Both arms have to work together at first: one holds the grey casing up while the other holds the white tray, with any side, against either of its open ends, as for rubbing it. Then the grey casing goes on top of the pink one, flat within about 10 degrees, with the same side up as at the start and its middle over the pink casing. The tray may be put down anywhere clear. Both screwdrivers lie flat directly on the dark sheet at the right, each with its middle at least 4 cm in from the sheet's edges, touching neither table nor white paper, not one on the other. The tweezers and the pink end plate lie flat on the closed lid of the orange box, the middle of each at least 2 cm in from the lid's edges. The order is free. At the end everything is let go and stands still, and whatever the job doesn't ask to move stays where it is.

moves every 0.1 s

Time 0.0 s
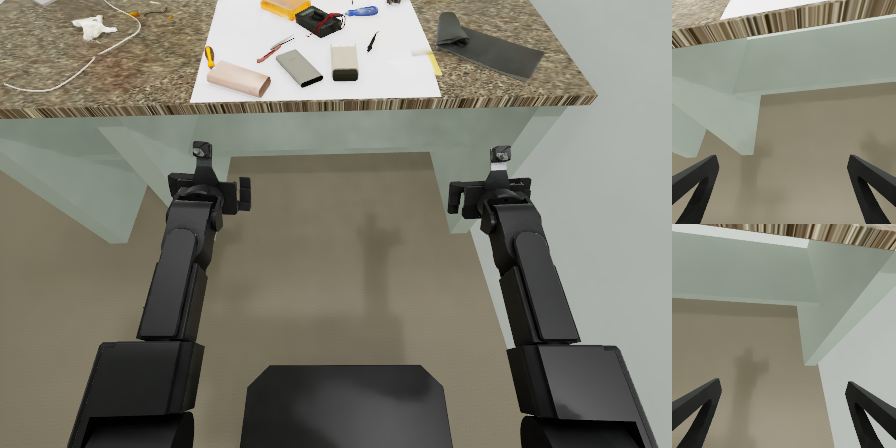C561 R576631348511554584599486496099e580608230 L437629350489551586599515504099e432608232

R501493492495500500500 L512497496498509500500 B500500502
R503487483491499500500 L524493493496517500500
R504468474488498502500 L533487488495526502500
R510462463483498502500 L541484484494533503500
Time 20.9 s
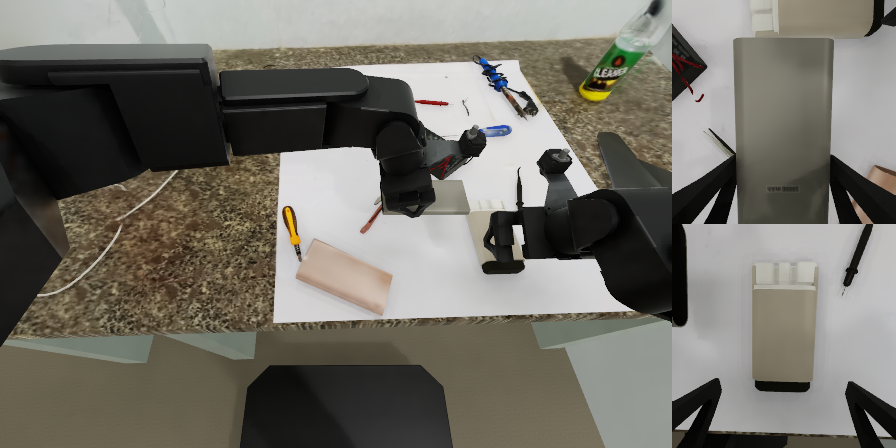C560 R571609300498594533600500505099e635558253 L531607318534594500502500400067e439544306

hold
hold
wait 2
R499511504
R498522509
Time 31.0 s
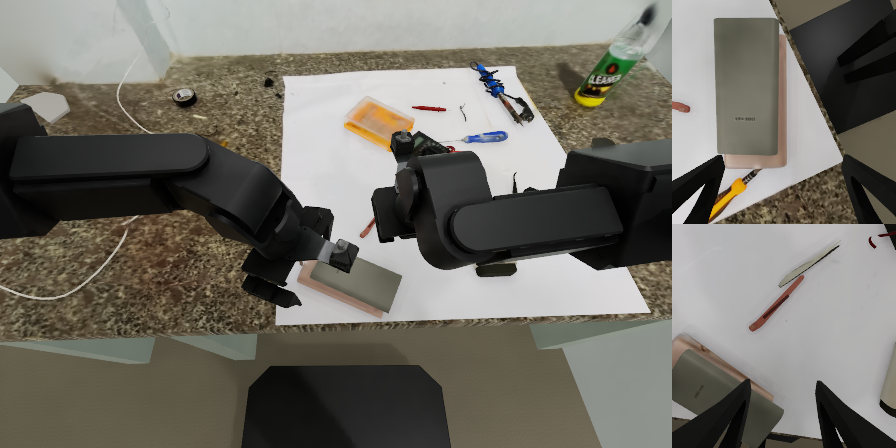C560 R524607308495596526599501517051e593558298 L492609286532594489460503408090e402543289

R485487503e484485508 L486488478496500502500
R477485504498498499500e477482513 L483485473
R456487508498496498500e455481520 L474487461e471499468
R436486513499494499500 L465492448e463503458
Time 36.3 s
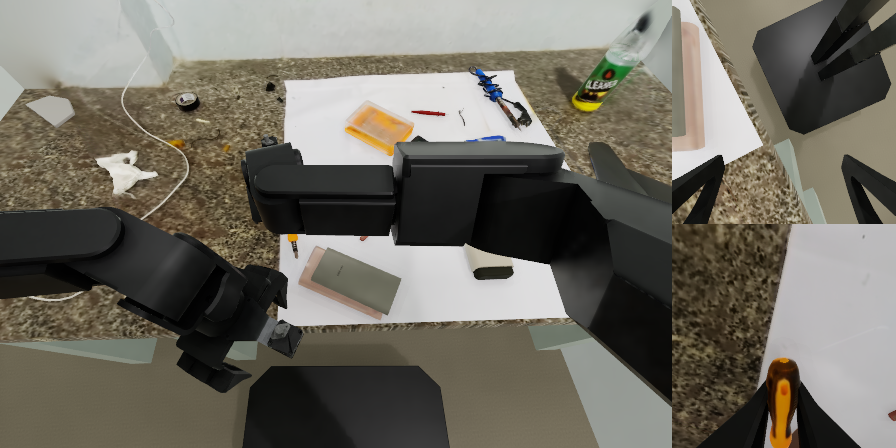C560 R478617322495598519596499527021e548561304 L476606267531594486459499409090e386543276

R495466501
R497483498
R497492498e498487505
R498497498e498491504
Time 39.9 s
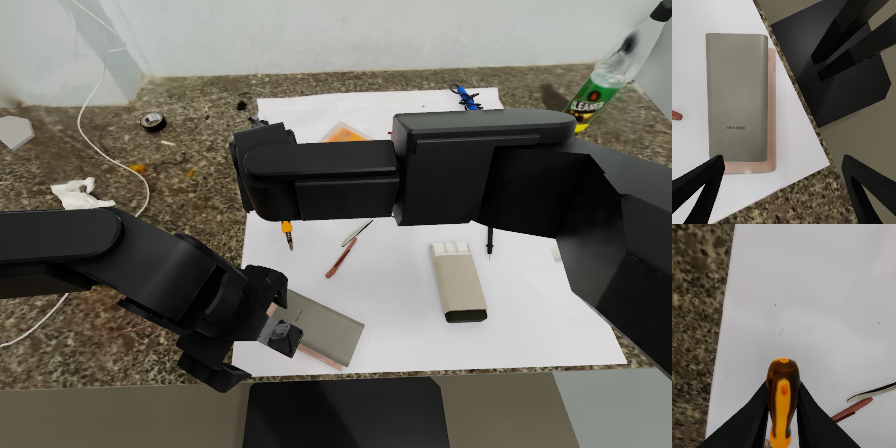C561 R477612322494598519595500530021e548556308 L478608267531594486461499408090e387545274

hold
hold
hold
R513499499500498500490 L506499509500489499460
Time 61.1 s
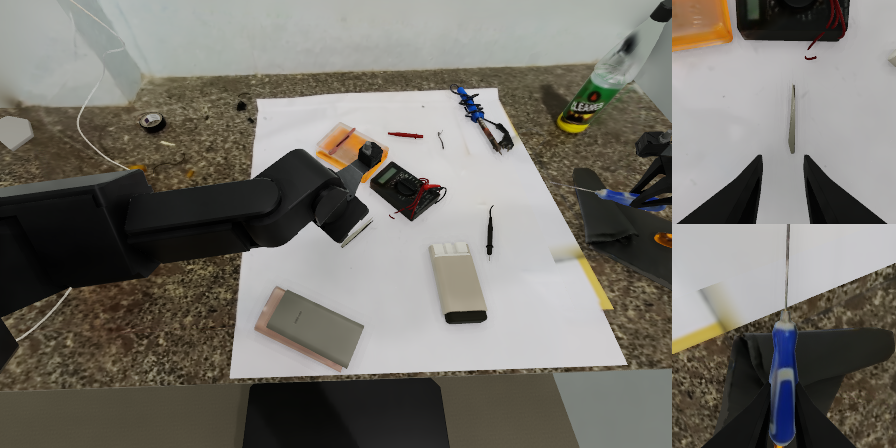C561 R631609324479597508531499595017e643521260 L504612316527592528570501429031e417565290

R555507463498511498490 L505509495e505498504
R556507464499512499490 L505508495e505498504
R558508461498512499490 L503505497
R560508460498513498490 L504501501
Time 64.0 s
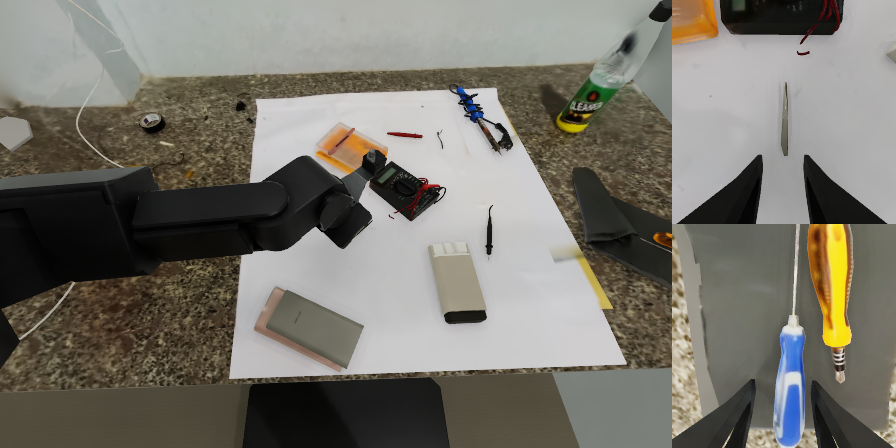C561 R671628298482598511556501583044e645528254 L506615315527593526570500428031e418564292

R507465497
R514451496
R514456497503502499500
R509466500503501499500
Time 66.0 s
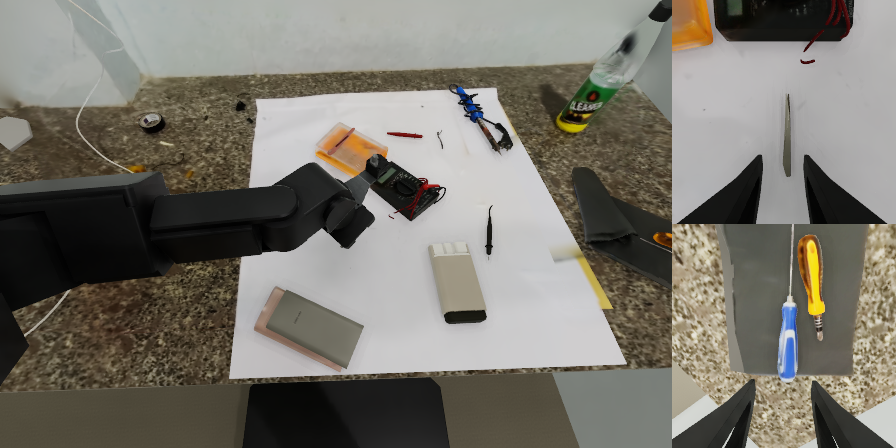C561 R675612296483598512556500583044e647519246 L508621318528592528569501428031e420566292

L507533504
L505526505
L502515502
L501509498e503508495
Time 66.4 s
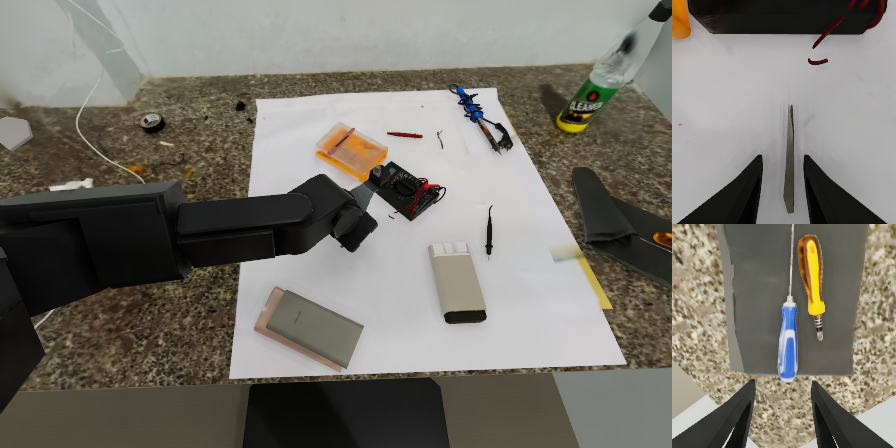C561 R675612296483598512556500583044e647519246 L510628320527592527570501428031e424569291

L501504497
L501503498
L501502499
L501502499
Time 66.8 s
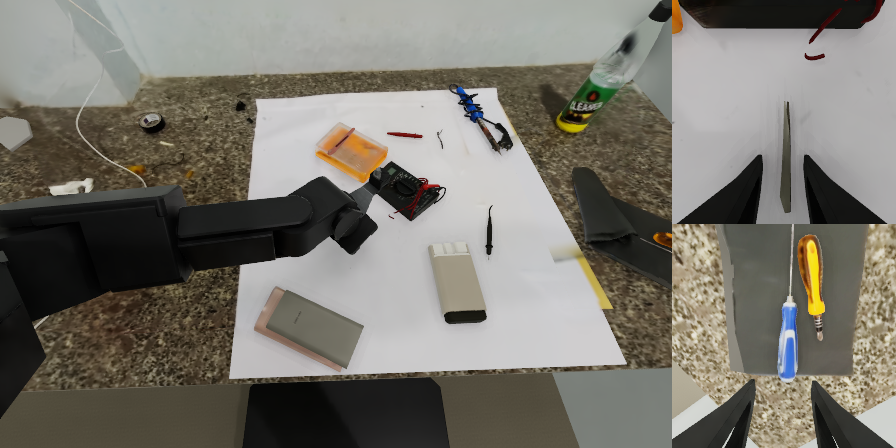C561 R675612296483598512556500583044e647519246 L510629319527593527569501428031e424570291

L501502500
L501502499
L501502499500499500469
L501502499500500500469
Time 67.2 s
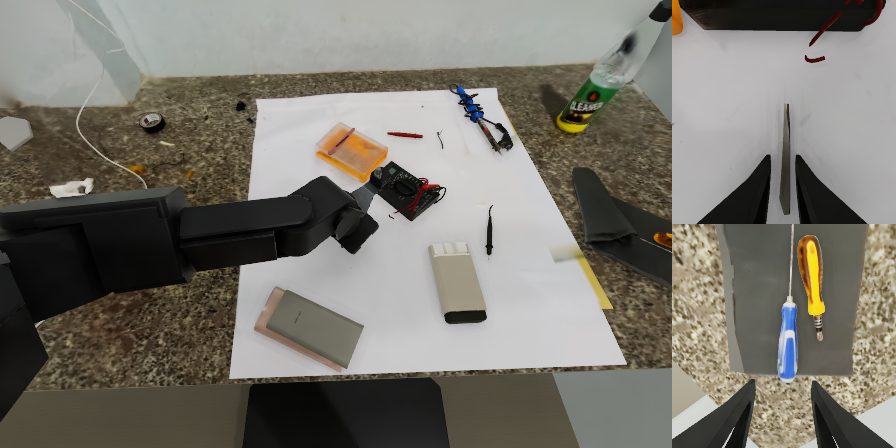C561 R675612296483598512556500583044e647519246 L510629319527593527570500428018e424571290

L500502498500500500482
L499501498
L499502498
L499501498
L499491498
L499481498
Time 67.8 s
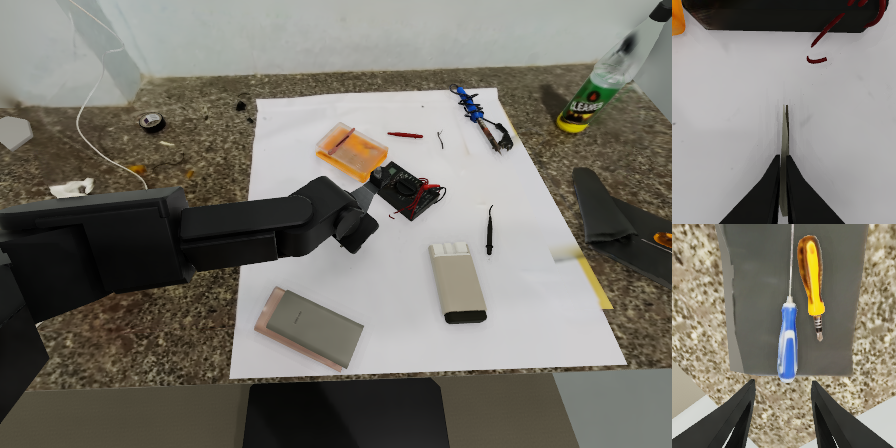C561 R675612296483598512556500583044e647519246 L510629319526593526571500429004e424570290

L500465499
L502451504502501498496
L504447510504502497496
L502453513505501497496
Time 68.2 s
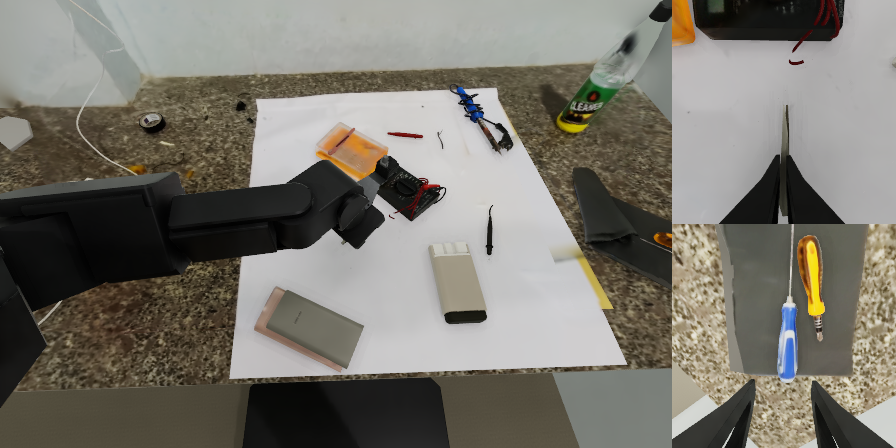C561 R675612296483598512556500583044e647519246 L511619317526594523570499428004e424567293

L499470510504500498496
L498480508504500498496
L497484509503499499496
L496485509503499499496
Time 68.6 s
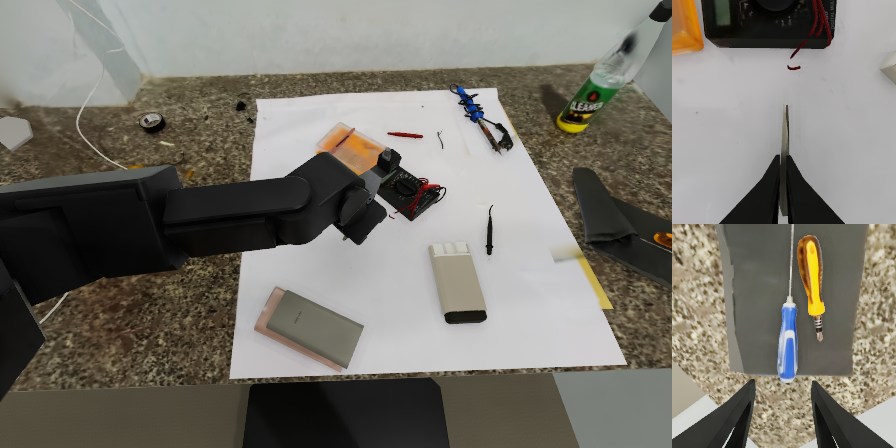C561 R675612296483598512556500583044e647519246 L511616317526594524570499428004e424566293

L497484510504500499496
L497484510504500498496
L498488508
L498493505
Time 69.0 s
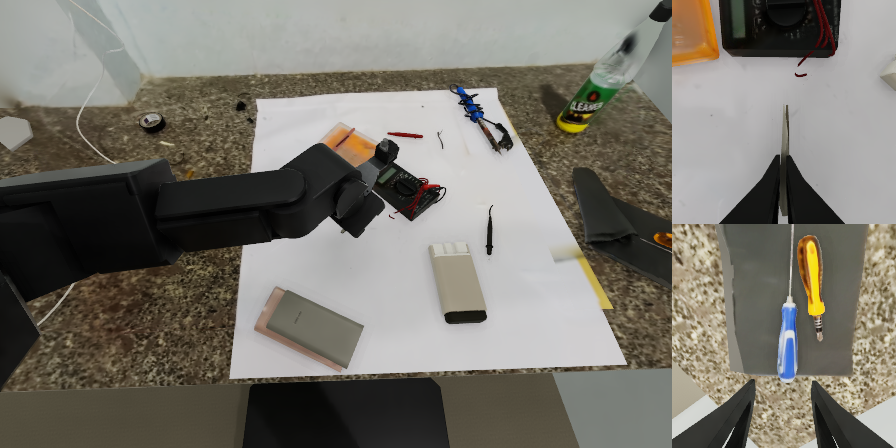C561 R675612296483598512556500583044e647519246 L510613319527593526570500428004e423565294

L500497501
L500497501
hold
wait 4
L500499513
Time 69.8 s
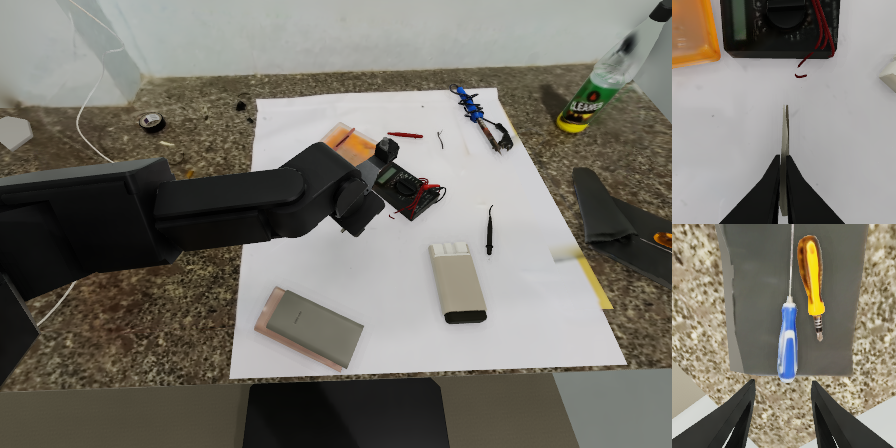C561 R675612296483598512556500583044e647519246 L511613319528592526569500428004e422564294

L501498527500501500496
L500499550500500501496
L500501565500500502496
L502501573500500502496
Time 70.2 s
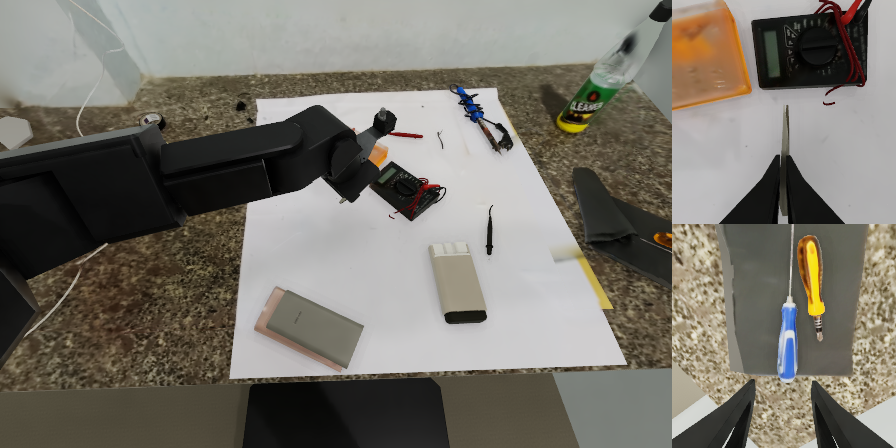C561 R675612296483598512556500583044e647519246 L510611332529592525565499424004e423559297

L506500574500500501496
L504502574500499502496
L501504572500499502496e538487517
L500516550e532499510
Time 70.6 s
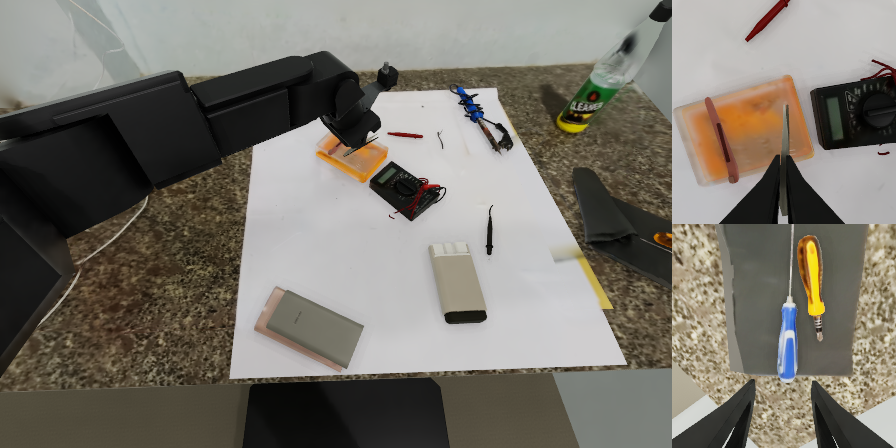C561 R675612296483598512556500583044e647519246 L512610361531592524561500421004e434551305

L499529528499495501496
L499530506497498502496
L501526497497499502496
L505523492497501501496
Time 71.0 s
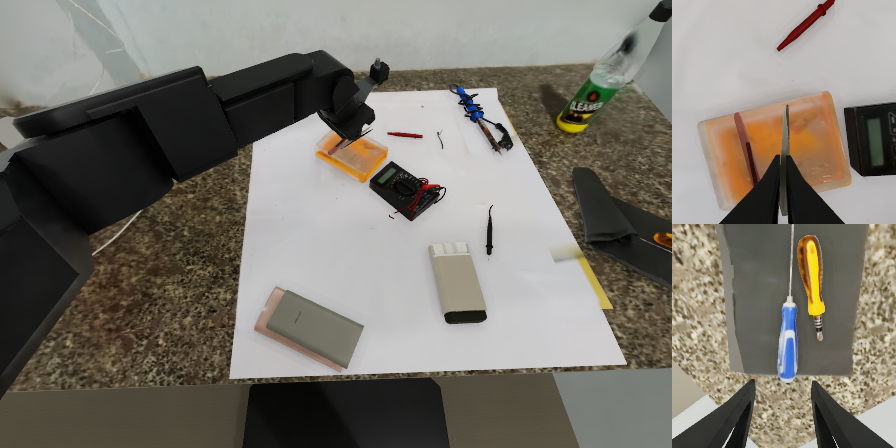C561 R675612296483598512556500583044e647519246 L510615368530592526564501423004e438552306

L506522491497501501496
L506520491497500501496
L506519491
L505517491
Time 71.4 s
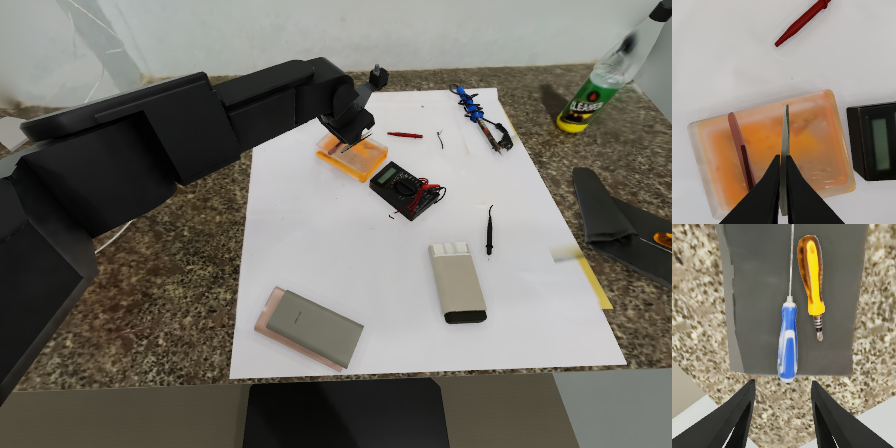C561 R675612296483598512556500583044e647519246 L511617367530592526564500423004e439553306

L506515491
L506514492
L506514492
L506514491498501502525
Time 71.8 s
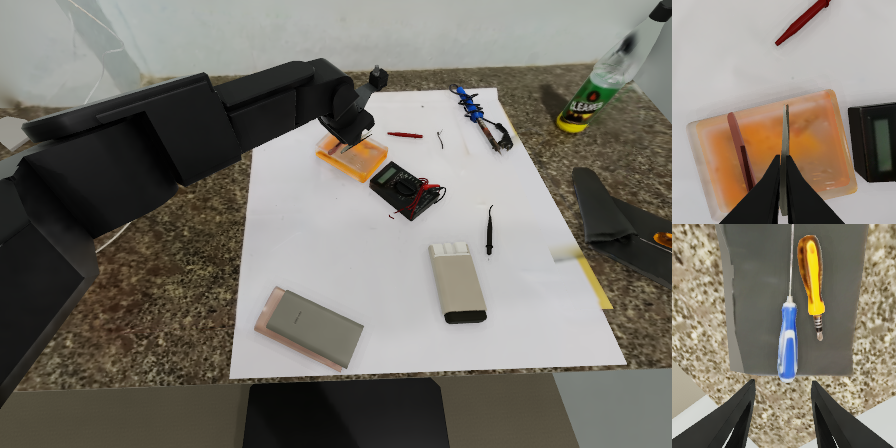C561 R675612296483598512556500583044e647519246 L511618367530592526564501423006e439553306

L506513491498501502525
L505510492498501501520
L501505497
L498502500
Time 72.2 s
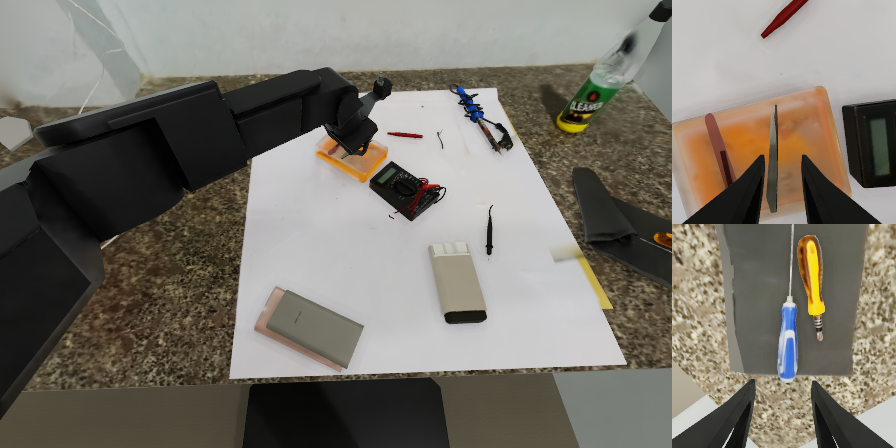C561 R675612296483598512556500583044e647519246 L512621365529593524563500423027e440554305

hold
hold
L497491497
L495481495
L493466492
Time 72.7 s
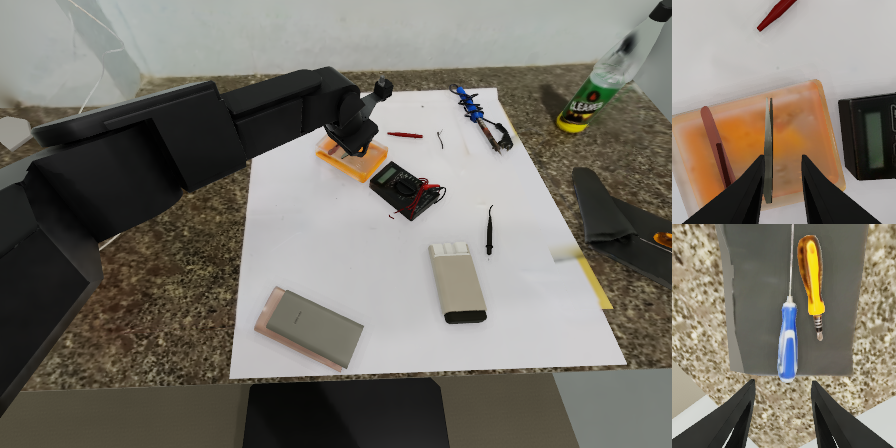C561 R675612296483598512556500583044e647519246 L512619363527594522563500423027e439554305

L487455494
L486454499503500497500
L491457502504501497500e479489497
L496472501503501498500
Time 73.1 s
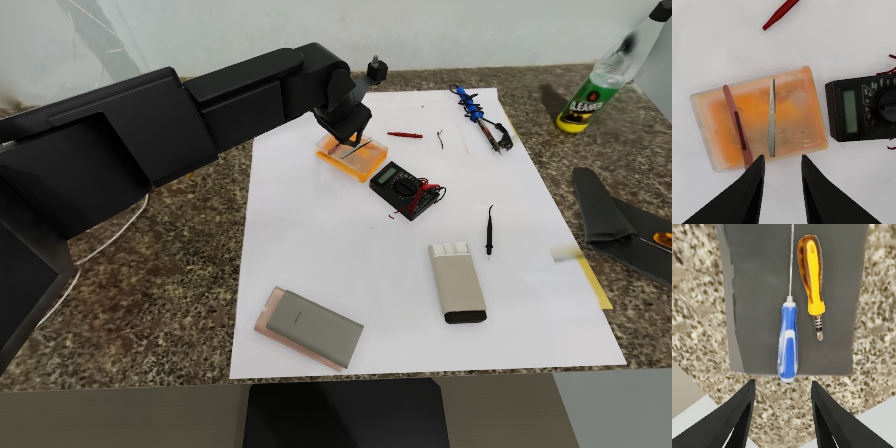C561 R675612296483598512556500583044e647519246 L508608360528593522563499423027e432552304

L499483502
L497490503
L495491504
L495491504
L495491504
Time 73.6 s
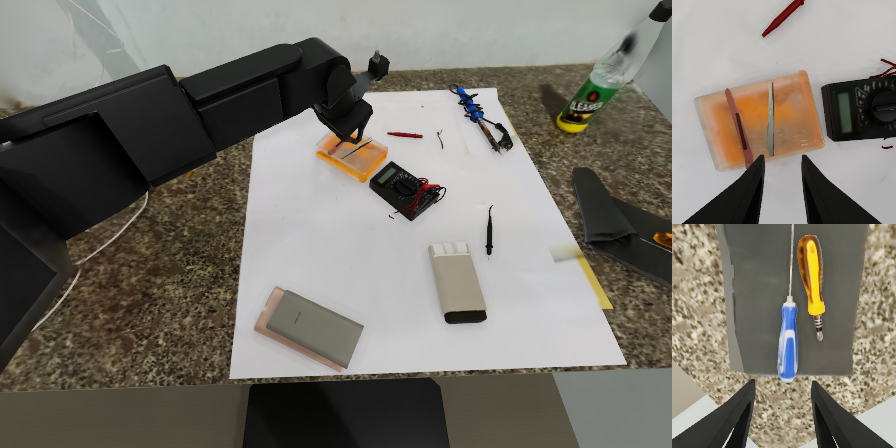C561 R675612296483598512556500583044e647519246 L508607360529593523563499422028e431552304

L496492503
L498493502
L500494502
L500495502
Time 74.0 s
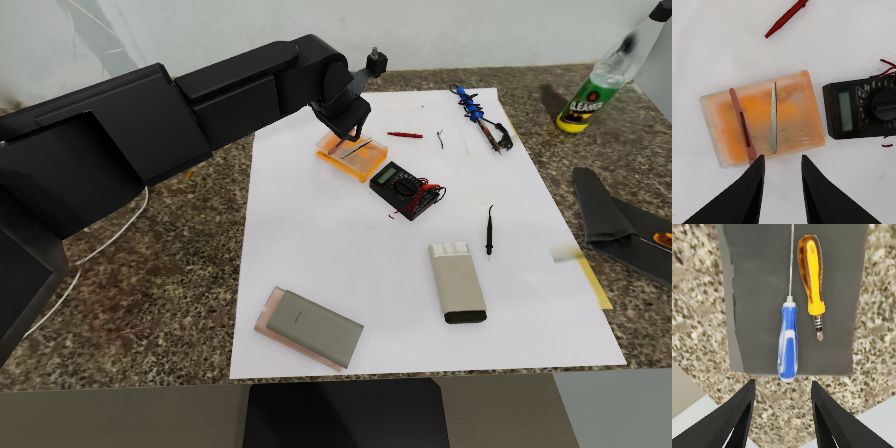C561 R675612296483598512556500583044e647519246 L508606361529593523563500422028e430551304

L499497502
hold
hold
hold
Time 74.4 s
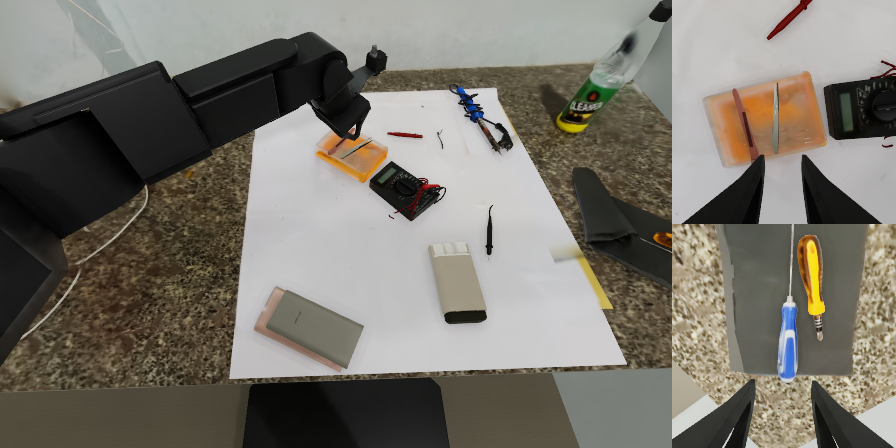C561 R675612296483598512556500583044e647519246 L507605361529593524563500422028e430551304

hold
hold
hold
hold
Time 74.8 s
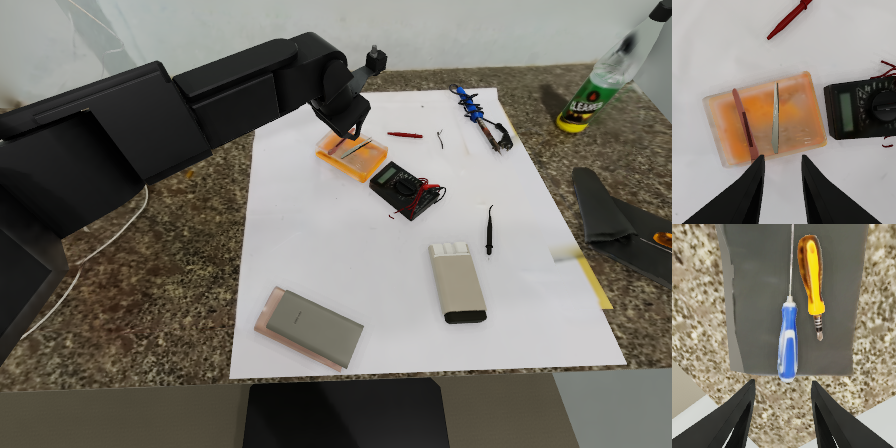C561 R675612296483598512556500583044e647519246 L507605361529593524563500422028e430551304

hold
hold
hold
hold
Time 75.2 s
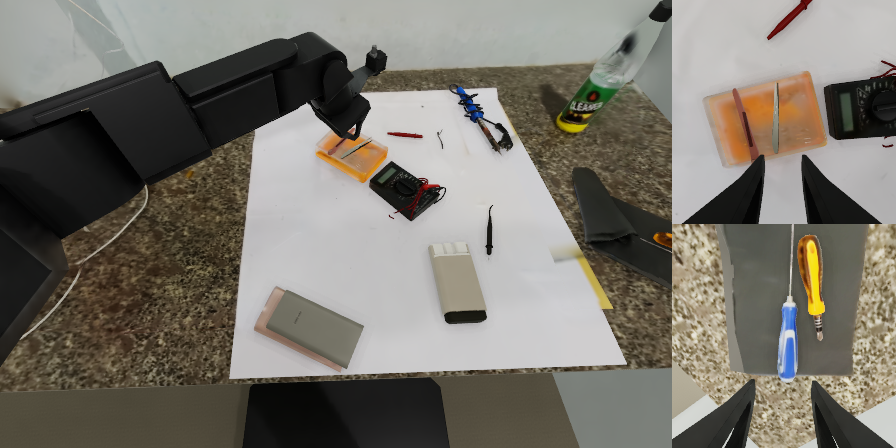C561 R675612296483598512556500583044e647519246 L507605361529593524563500422028e430551304

done
